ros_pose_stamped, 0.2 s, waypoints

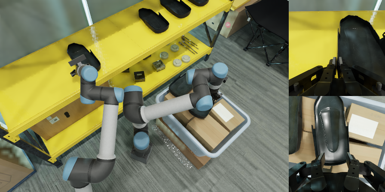R -323 -564 505, -6 -10 -99, -96 28 3, 45. L 472 -393 602, 69 -38 -62, -49 -87 0, 5. Camera -183 142 1503, 19 -48 -86, -93 -38 0
right_pose: {position: {x: -0.3228, y: -0.5638, z: 0.5049}, orientation: {x: 0.598, y: -0.799, z: 0.021, w: 0.055}}
right_gripper: {position: 0.0451}
left_pose: {position: {x: 0.4716, y: -0.3933, z: 0.6018}, orientation: {x: 0.869, y: -0.228, z: 0.425, w: 0.108}}
left_gripper: {position: 0.0050}

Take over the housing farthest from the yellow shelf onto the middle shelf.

right_pose: {position: {x: -0.3729, y: -0.5733, z: 0.4867}, orientation: {x: 0.596, y: -0.794, z: 0.067, w: 0.095}}
right_gripper: {position: 0.0452}
left_pose: {position: {x: 0.4794, y: -0.3986, z: 0.5870}, orientation: {x: 0.870, y: -0.227, z: 0.425, w: 0.108}}
left_gripper: {position: 0.0000}
